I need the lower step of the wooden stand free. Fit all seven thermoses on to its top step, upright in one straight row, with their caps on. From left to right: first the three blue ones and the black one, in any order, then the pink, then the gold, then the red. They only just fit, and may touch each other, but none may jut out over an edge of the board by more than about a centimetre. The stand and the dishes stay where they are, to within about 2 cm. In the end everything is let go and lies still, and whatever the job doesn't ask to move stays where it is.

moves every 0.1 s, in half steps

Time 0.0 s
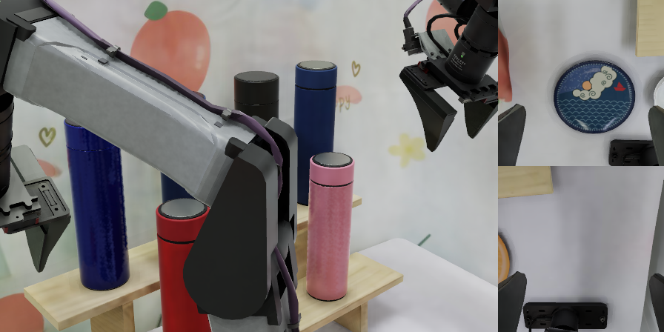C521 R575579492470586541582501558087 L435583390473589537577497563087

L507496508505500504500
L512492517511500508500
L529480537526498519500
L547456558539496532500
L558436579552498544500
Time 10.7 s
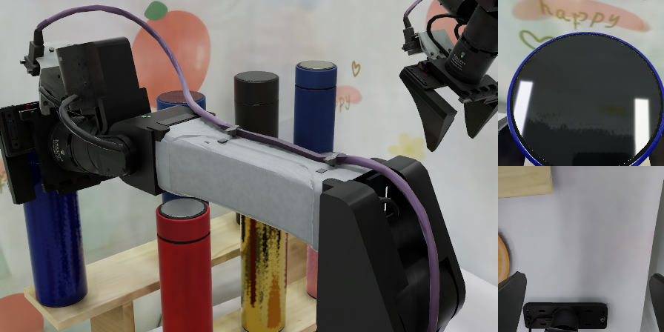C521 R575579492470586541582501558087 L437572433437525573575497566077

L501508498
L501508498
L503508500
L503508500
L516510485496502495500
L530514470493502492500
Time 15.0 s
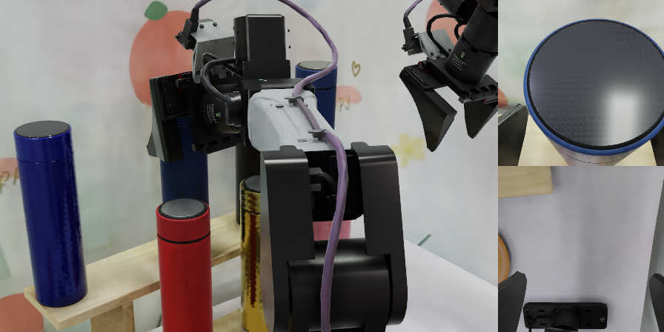C521 R575579492470586541582501558087 L474572462436525572574496567084

L494510518495506496491
L501506508497504498491
L504506501497504498494
L504508498
L504508498
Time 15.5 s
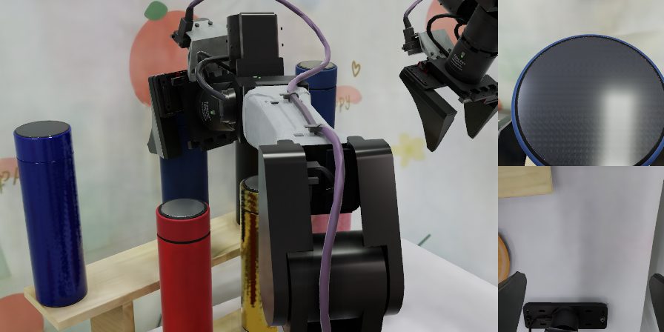C521 R575579492470586541582501558087 L473572464437526574575496566076

L502508497
L501508498496500499460
L501508498496500499460
L500508497496500499460
L500508497497498500460
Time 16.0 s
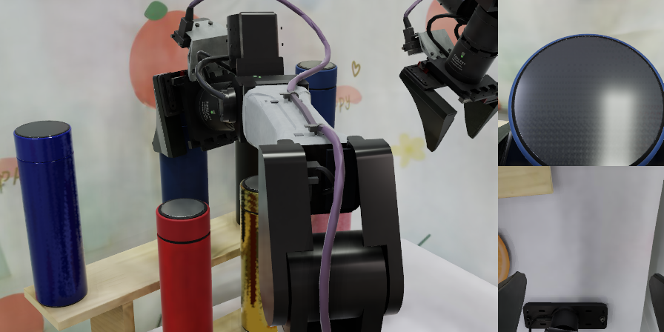C521 R575579492470586541582501558087 L473572464438526574576496565064

L500508497497498500460
L501490496
L502472497
L489450482496500499490
L476428469497500500490
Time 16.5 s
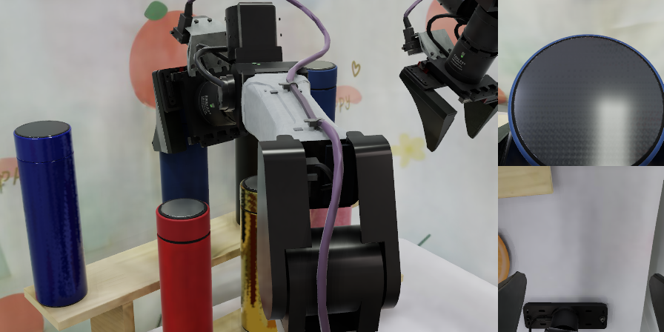C521 R575579492470586541582501558087 L473571462439532572576499565064

L444436445
L420448430512500504490
L428470433515502504490
L449468441518506506490
L477458465523510510490
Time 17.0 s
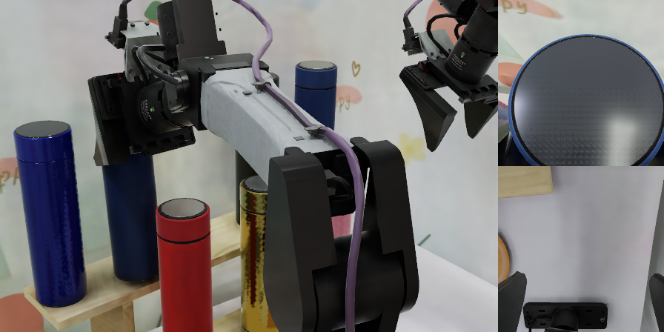C521 R575579492470586541582501558087 L457572449436538567572500569064

L486452482524512511490
L495450494523510512490
L496450499523506512490
L500452503520504513490
L503450502522502511490
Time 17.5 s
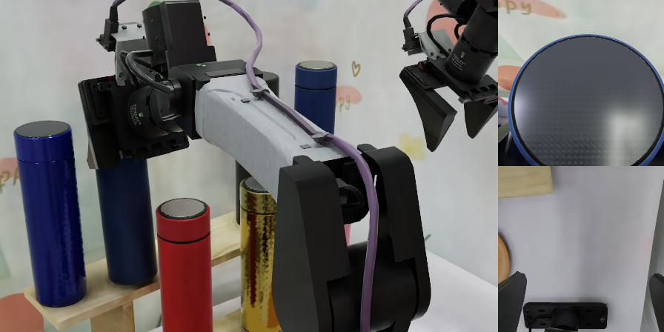C521 R575579492470586541582501558087 L455572448439537570575499566064

L503452502522502511490
L502450501522502511490
L502450504520502510490
L500452507520502510490
L497456508518500509490
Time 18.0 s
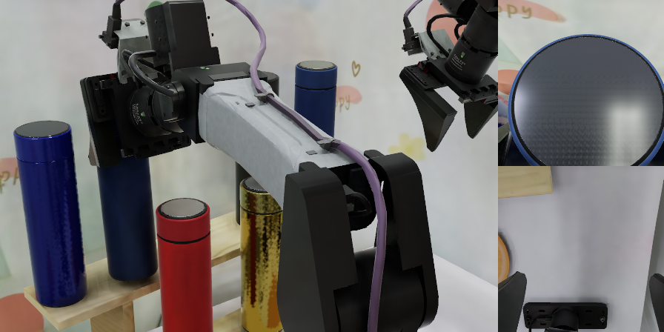C521 R575579492470586541582501558087 L456569447439533572575498566064

L497464508514500508490
L495474506511500506490
L496484505505500504490
L498492503
hold
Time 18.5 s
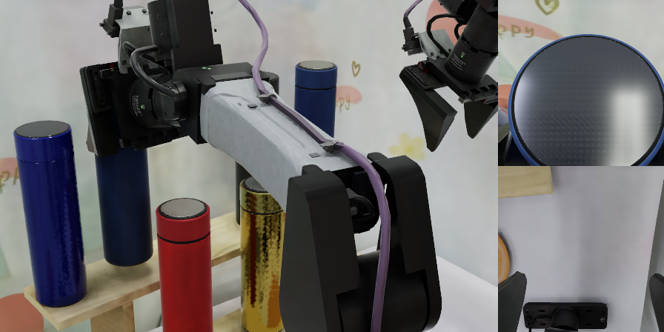C521 R575579492470586541582501558087 L456566448438527573576497565064

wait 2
L497506500
L496512499
L492524497
L486536495
L488540493
L488532493
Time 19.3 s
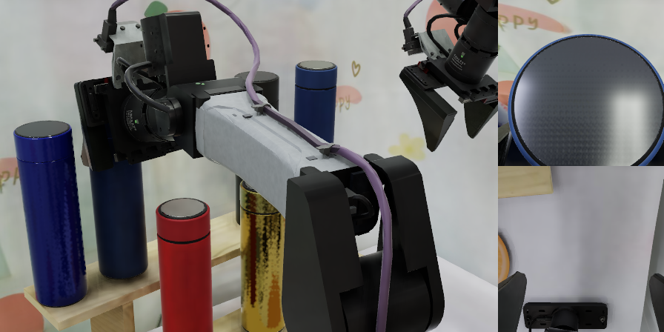C521 R575579492470586541582501558087 L454571447437529573575497566064

L492518494
L494510495
L496510495
L500508497
L501510498
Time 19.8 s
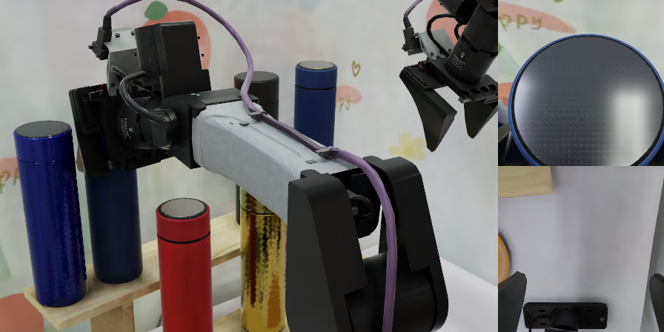C521 R575579492470586541582501558087 L452572447437527573575497566064

L502508497
L502508497
L502510497
L502510497
L501508498
L501508498
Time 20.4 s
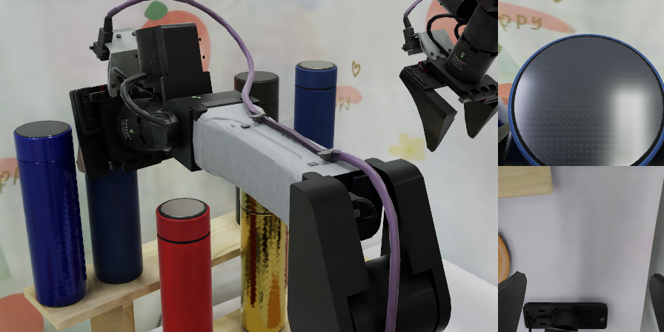C521 R575579492470586541582501558087 L452572447438526574576496565064

L500508500
L500508500
L500508500
L500508500
L501508498498498499514
L501508498498498499509
L500508500498498499508
L500516497
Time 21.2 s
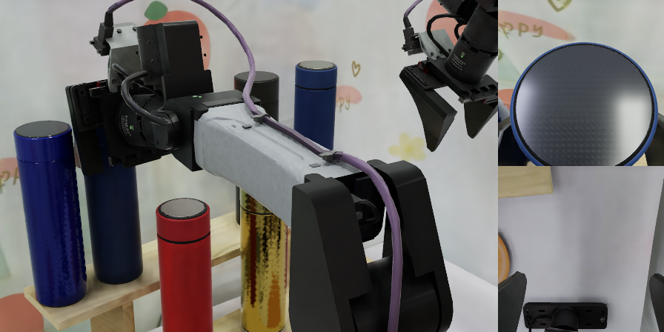C521 R575579492470586541582501558087 L452570447437523574576496565073

L500522497494498495500
L501522498494500495500
L501522498494500495500
L516524482490498493500
L531526466488494493500
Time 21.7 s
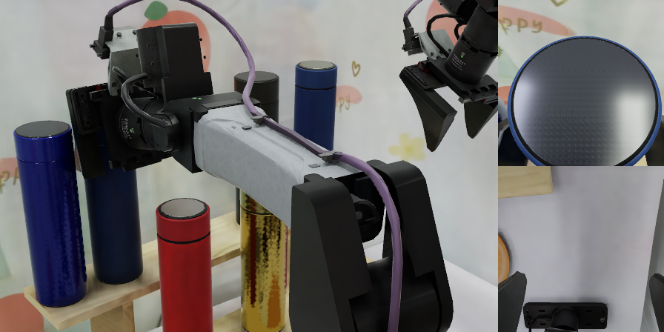C521 R575579492470586541582501558087 L453572446437526574575496566073

L553510437489494494500
L568486416494496495500
L590478428494496498500
L606488450491494498500
L615512504487496498504
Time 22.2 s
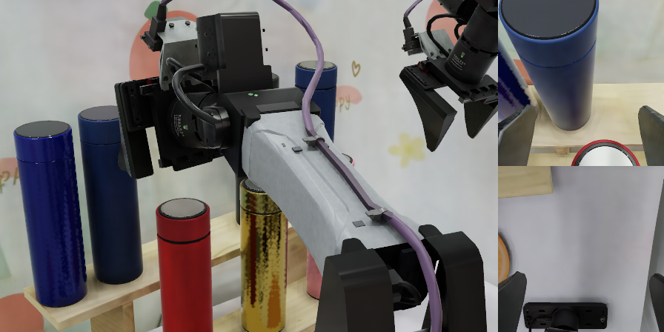C521 R575579492470586541582501558087 L472567437440526576578497563073

L607526541486492499505
L596518562490484503507
L593504576499478504500
L594482581509476504505
L595466587520474503500
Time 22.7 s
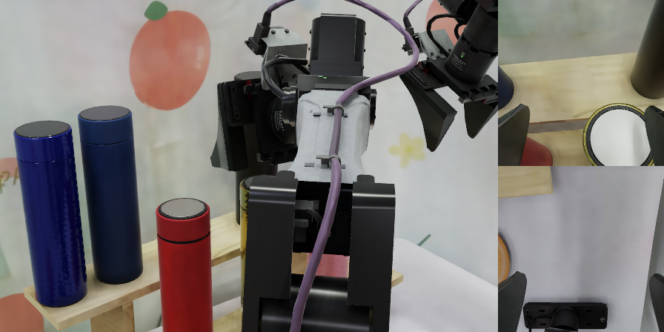C521 R575579492470586541582501558087 L498572453442530576580502560082

L582458577527474500505
L568458569530474497500
L537464558524478495500
L518468556518484496500
L497480550508492499500
